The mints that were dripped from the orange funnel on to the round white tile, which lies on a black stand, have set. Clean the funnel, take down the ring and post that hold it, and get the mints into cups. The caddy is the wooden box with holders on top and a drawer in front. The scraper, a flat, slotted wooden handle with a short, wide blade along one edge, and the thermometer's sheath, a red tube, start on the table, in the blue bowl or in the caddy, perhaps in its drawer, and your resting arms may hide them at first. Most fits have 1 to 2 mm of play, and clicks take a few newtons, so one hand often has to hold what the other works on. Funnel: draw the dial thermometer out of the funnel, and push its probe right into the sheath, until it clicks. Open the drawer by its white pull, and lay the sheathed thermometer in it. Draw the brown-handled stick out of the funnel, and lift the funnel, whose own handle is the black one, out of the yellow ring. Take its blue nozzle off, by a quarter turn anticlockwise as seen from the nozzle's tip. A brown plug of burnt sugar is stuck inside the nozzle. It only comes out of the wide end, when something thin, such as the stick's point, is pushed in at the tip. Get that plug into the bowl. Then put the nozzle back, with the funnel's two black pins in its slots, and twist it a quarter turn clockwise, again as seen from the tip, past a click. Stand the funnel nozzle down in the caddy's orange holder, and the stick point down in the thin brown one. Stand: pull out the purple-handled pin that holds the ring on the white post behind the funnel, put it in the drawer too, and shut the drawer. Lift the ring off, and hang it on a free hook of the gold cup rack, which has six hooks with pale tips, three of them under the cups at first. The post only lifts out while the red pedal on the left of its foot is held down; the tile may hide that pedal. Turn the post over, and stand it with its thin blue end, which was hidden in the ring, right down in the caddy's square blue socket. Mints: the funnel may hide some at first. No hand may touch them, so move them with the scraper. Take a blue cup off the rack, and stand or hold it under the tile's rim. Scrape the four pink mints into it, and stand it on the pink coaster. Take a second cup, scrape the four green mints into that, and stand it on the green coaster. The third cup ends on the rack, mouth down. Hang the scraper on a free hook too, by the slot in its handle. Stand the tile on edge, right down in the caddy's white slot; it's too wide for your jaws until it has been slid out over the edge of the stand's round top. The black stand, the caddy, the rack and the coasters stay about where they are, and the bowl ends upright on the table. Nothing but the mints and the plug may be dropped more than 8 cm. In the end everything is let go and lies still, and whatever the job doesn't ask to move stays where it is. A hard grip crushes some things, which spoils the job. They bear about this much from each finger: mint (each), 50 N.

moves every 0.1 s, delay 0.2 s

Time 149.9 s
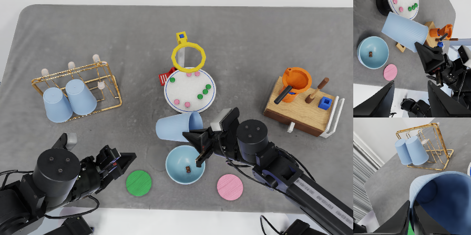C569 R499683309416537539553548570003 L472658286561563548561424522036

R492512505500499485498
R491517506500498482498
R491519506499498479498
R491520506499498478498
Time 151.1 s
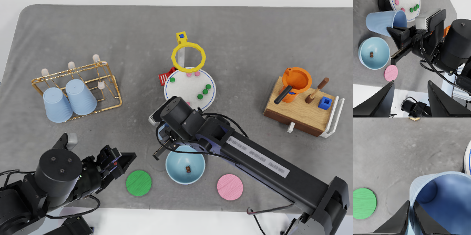C569 R486702316460587530568506573003 L472659286560563549561424523036

R498521503499499483498
R500518502499499486498
R502510502500500491498
R503509502500500494498
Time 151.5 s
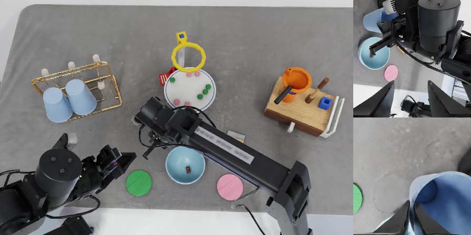C569 R483710318480594527566493575003 L472659286560563549561424523036

R503509502500500496498
R501511502500500497498
R501511502500500497498
R501511503500500497498
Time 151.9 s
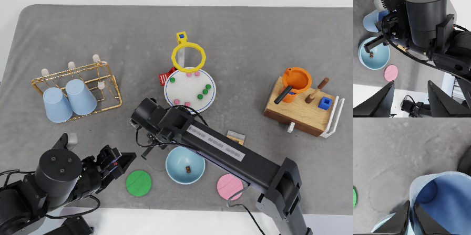C569 R483713318485595526565490575003 L472659286560563549561424523036

R502511503501500497498
R502510503501500497498
R501507502
R501504502
